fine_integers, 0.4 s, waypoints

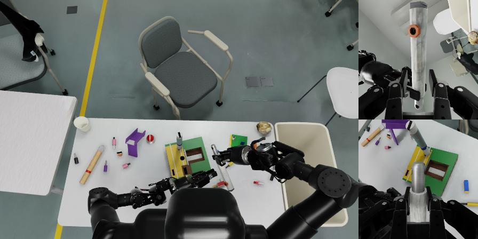R 333 -116 319, 18 57 -80, 62 -70 -36, 29. L 265 -102 286, 44 -90 8, 46 15 -87, 38. Camera 28 29 1372, 41 3 -91, 6 -100 0
33285,-11561,31919,-24491,-7865,-4945,2888,26509,-10226,28591,437,17658,-16989,3776

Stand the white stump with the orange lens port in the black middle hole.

33232,-11480,32090,-24469,-7861,-4982,0,28297,-14228,28662,374,17652,-16929,3811
